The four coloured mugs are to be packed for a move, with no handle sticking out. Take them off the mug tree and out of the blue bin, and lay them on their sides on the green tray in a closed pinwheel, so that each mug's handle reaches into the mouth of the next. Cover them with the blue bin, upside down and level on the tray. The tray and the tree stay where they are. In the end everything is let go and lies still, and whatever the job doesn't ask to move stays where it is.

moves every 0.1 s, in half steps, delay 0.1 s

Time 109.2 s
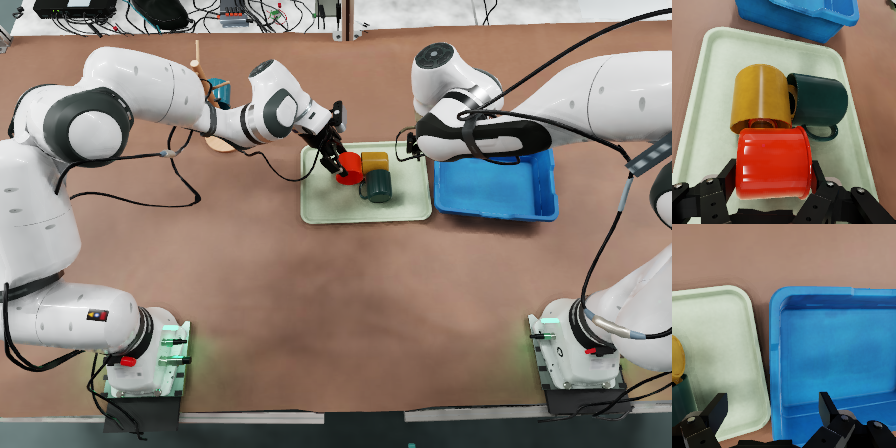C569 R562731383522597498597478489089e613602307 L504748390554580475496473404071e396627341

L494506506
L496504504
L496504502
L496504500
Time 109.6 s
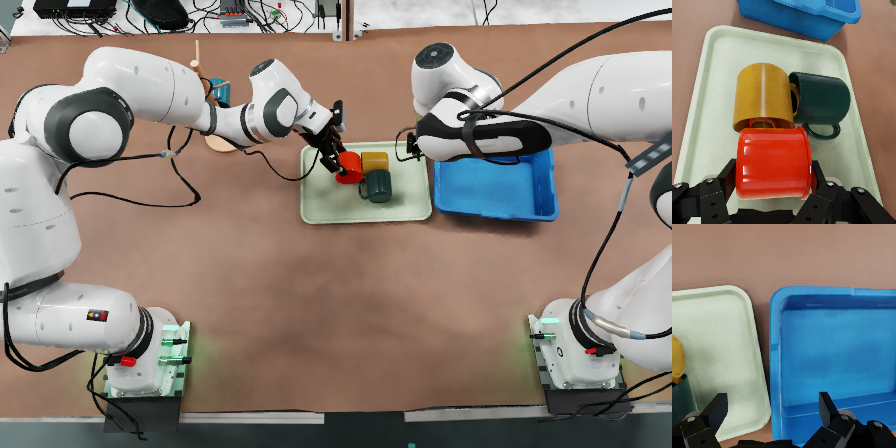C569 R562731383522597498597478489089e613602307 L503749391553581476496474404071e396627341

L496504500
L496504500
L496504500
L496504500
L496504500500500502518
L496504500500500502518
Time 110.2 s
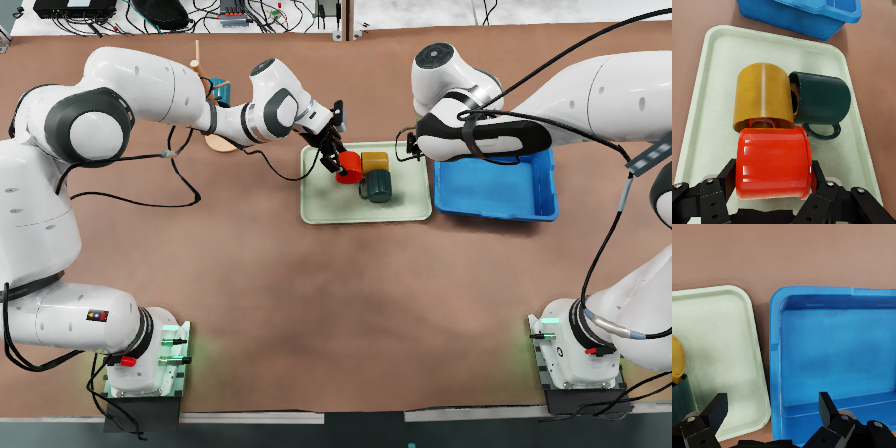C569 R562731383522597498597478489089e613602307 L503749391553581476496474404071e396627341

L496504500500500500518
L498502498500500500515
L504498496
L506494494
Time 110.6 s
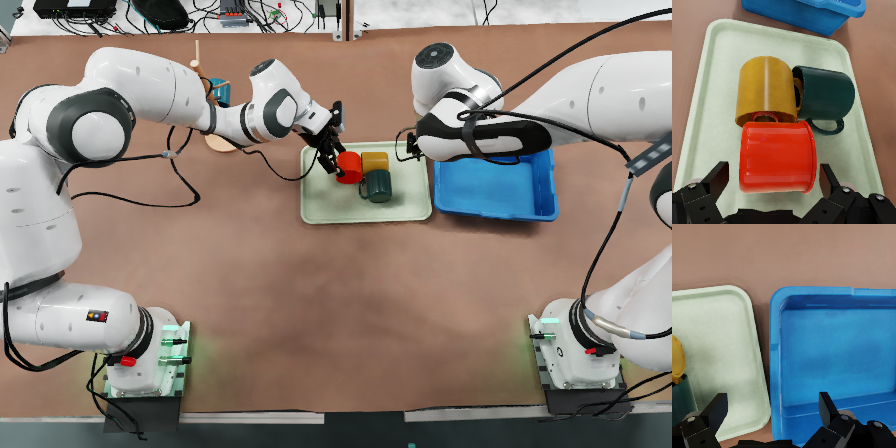C569 R562731383522597498597478489089e613602307 L502750391552582476497474404089e396628341

L506494496
L506494496
L504494498
L502494498
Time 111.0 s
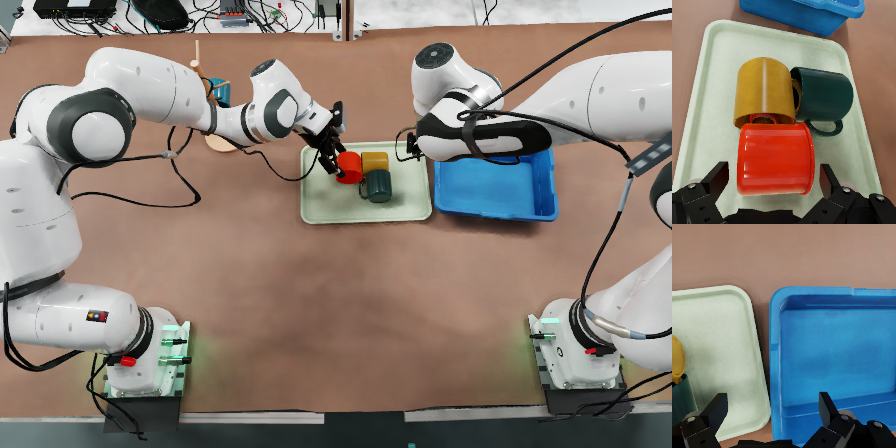C569 R562731383522597498597478490089e613602307 L503750390552582476496474404089e396628341

hold
L488482506
L478466512
L456434519
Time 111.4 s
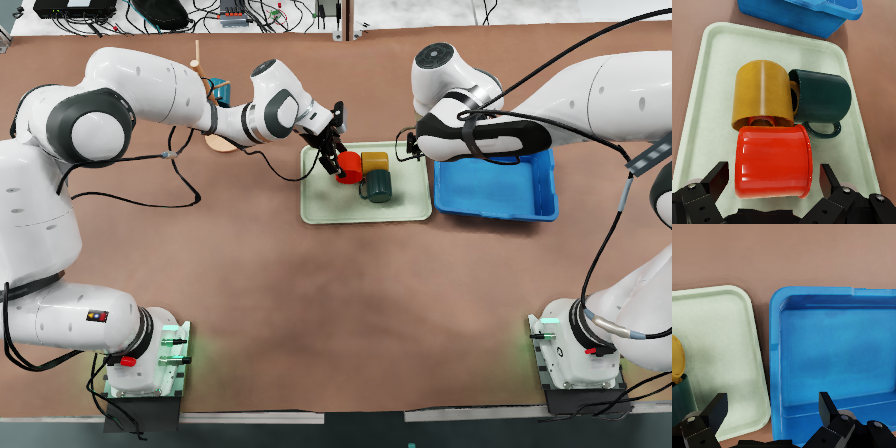C569 R562731383522597498597478490089e613602307 L503749391553581476496474404089e395627341

L436406525
L406392506500496502500
L382390484502494502500
L379410458502492502500
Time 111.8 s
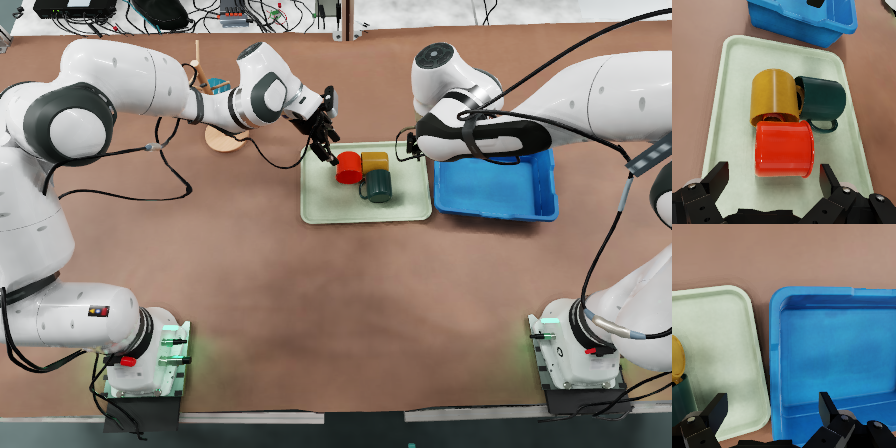C569 R562731383522597498597478490089e613602307 L495737396555581477498474404089e390620337

L379430440500492504500
L387446434500492506500
L393454434500492504500
L397454438502490504500
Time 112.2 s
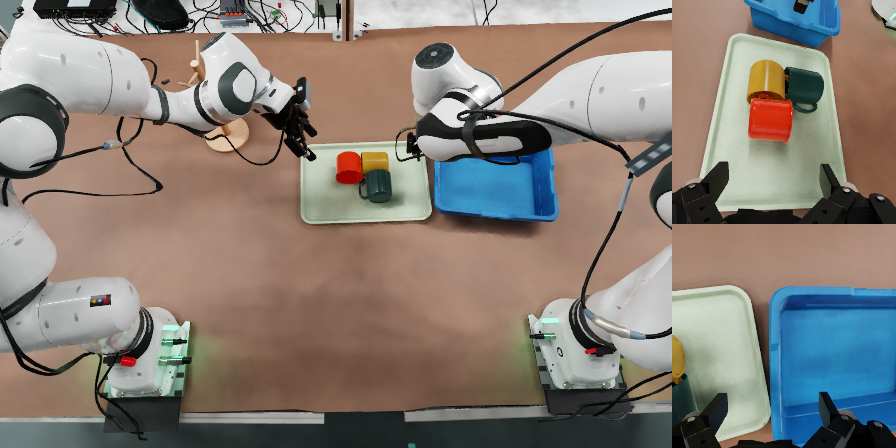C569 R562731383522597498597478490089e613602307 L481728390555581479502473404089e383609325

L395456442502490504500
L393458444504490504500
L391458446504490504500
L393458446504488504500
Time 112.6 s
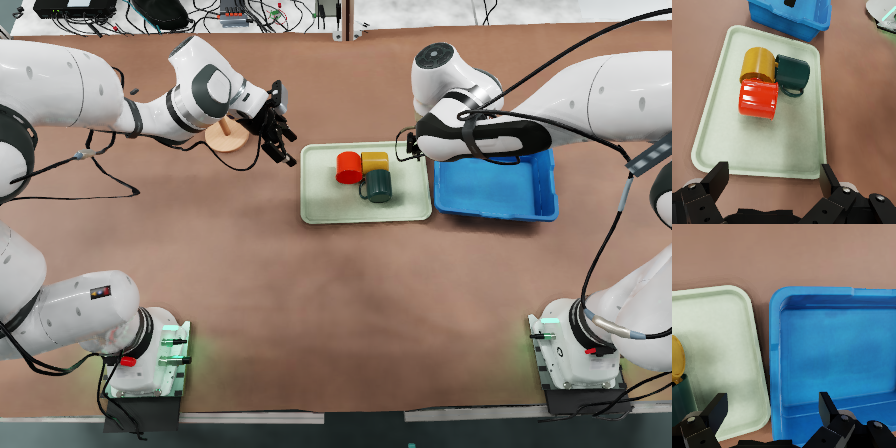C569 R562731383522597498597478490089e613602307 L468722384557580481506472404089e382600312

L393462446504488504500
L393462448504488504500
L393464448506488504500
L393466452506488504500
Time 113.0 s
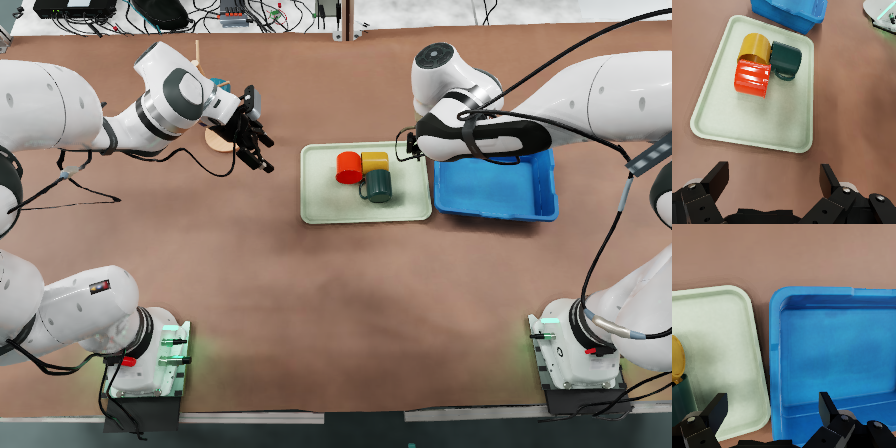C569 R562731383522597498597478490089e613602307 L454719377557580482511471405089e385595297

L395466452506486502500
L401468454506488502500
L427472465506490500500
L436474471508490500500
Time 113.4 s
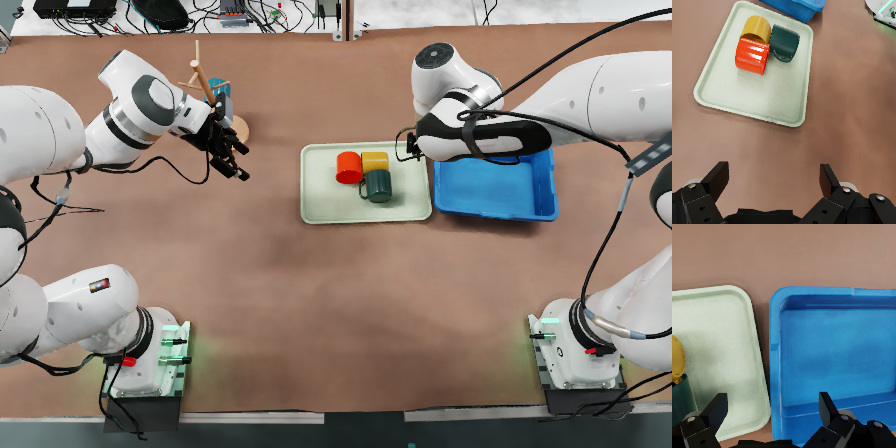C569 R562731383522597498597478490089e613602307 L440717371556582485517471406089e390593284

L448474475506492498500
L452476477506492496500
L456476479506494496500
L462476483506494494500
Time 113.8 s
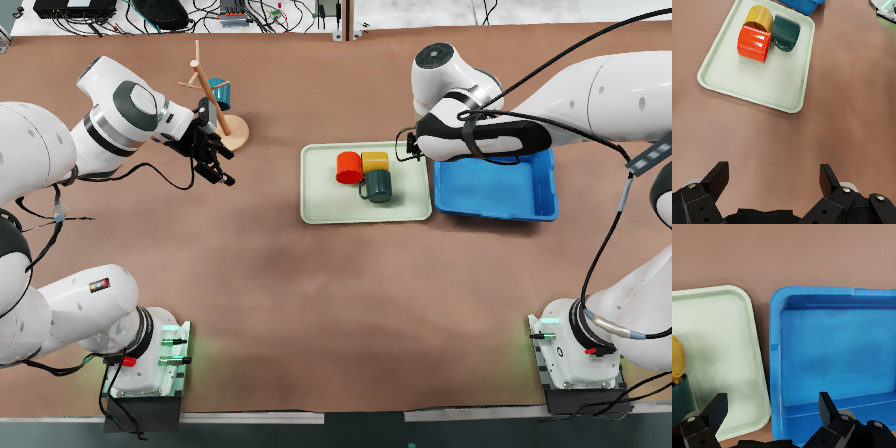C569 R562731383522597498597478490089e613602307 L434716368555582487520472406089e392593277

L470478485506494494500
L480478490506496494500
L482478492506496496500
L482478492508496496500
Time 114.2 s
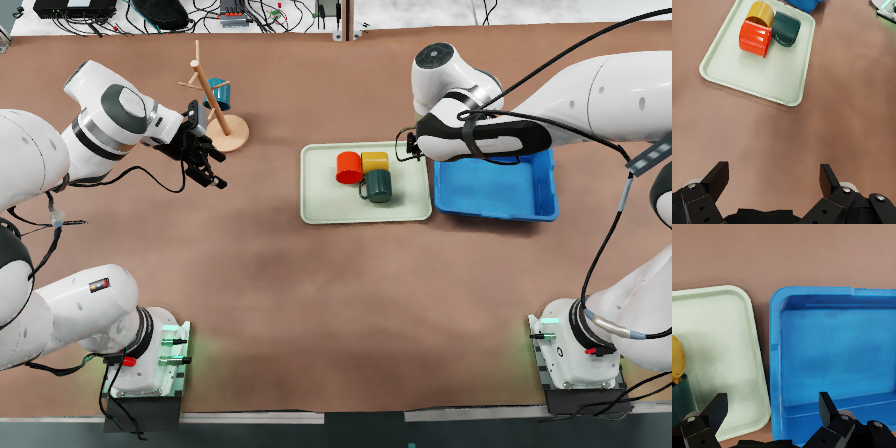C569 R562731383522597498597478490089e613602307 L430716366555582487521471406089e393593274

L480478492508496496500
L478478490506496496500
L482478492506496494500
L488478494506496494500
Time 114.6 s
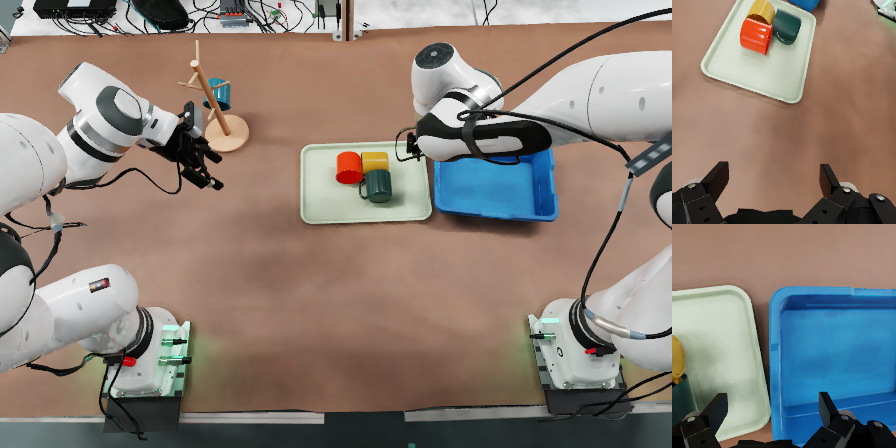C569 R562731383522597498597478490089e613602307 L428715365555582488522472407089e393593273

L492480496506498494500
L496480498506498496500
L498480498506498496500
L498480498506498496500
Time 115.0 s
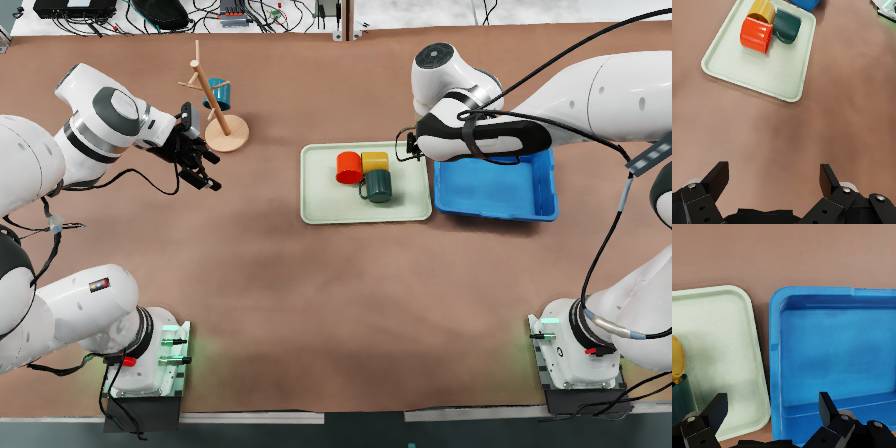C569 R562731383522597498597478490089e613602307 L427715365556582488522472407089e394594271

L496482498506498496500
L496488498506498498500
L496494498
hold
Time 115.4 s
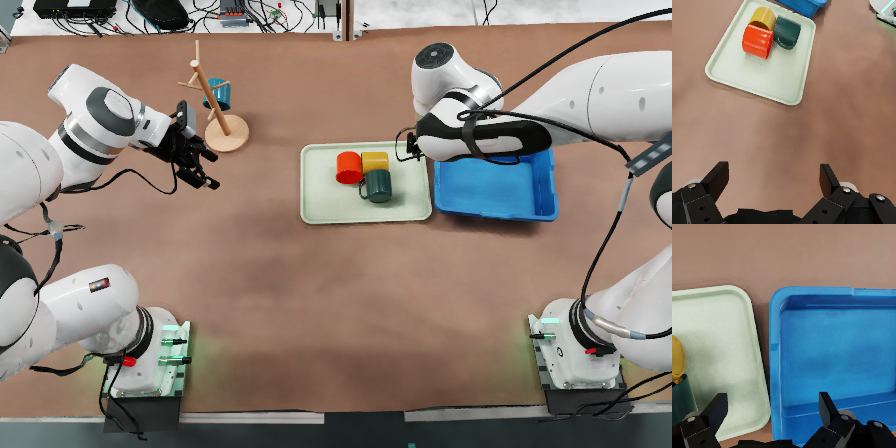C569 R562731383522597498597478490089e613602307 L427713365557582491522474406089e395594268

hold
L504502502
L504502502
L504502502
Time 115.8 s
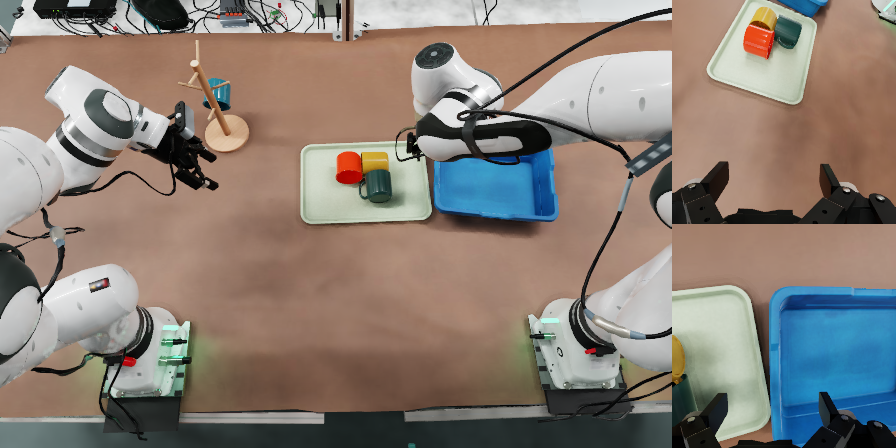C569 R562731383522597498597478490089e613602307 L426712364557582492523475406089e395594267

L504502502
L504502502
L504502502
L504502502
L504502502
L504502502
L504502502
L504502502
L504502502
L504502502
L504500504
L504498504
L502498504
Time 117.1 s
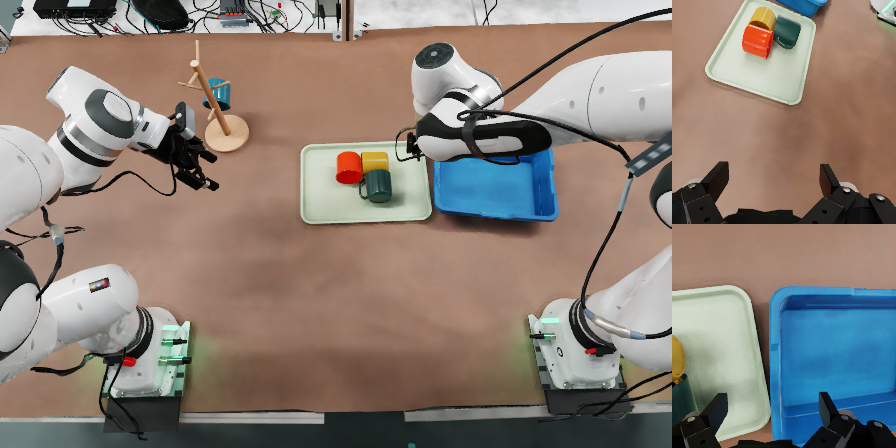C569 R562731383522597498597478490089e613602307 L427713364557581491522474406089e395594268

hold
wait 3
L502500510500500508500
L508498520500502514500
L517494538502502528500
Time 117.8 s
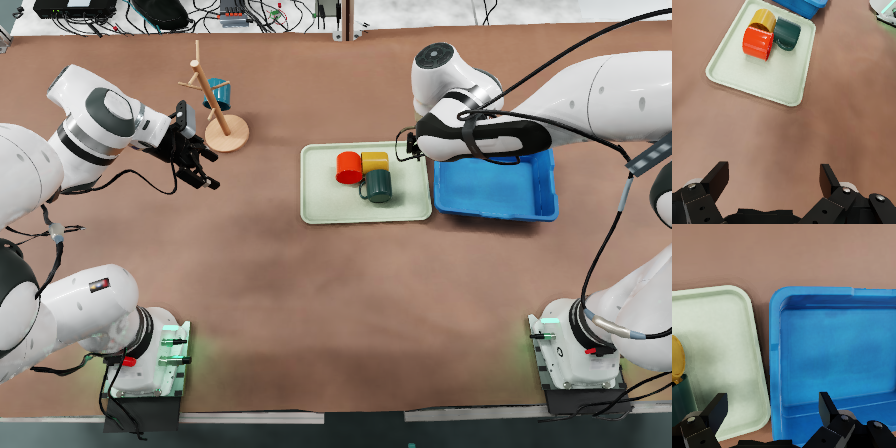C569 R562731383522597498597478490089e613602307 L428712366557582492522475406089e395594268

L523494552501504542500
L531490565501504550500
L535488573503504554500
L531488579503504554500
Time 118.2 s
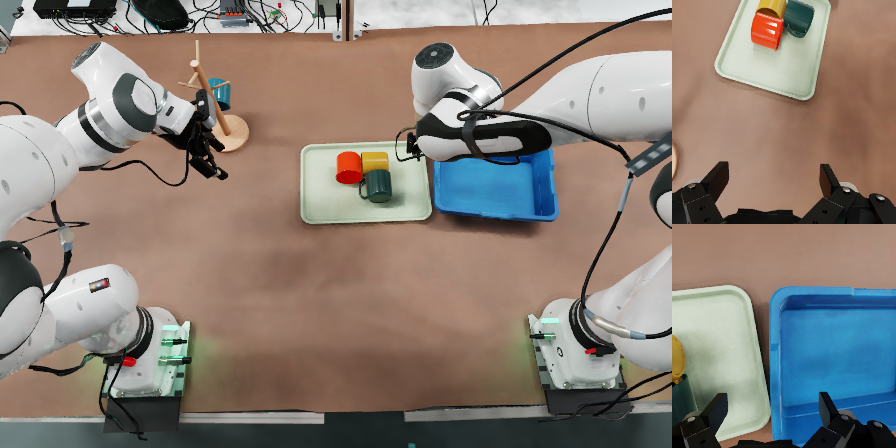C569 R562731383522597498597478490089e613602307 L433710372537593492524482405089e396594272

L525488584503504552500
L519490588501504552500
L518490592501502550500
L518490594501502546500
